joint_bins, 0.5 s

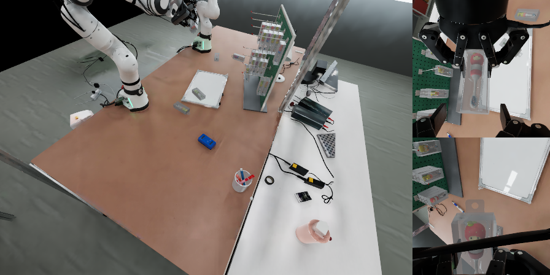R joints 64 -31 7 -148 -12 159 144, 184 -29 432, 34 58 -74, -77 -28 -57, 46. L joints -102 -17 7 -121 45 106 -30, 134 23 475, 62 -18 -77, -78 -27 -56, 75. Camera 851 -1152 876, -24 55 -80, 88 47 6

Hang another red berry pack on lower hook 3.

109 133 143 131 86 123 123 15 119 114 112 119 121 110 114 216
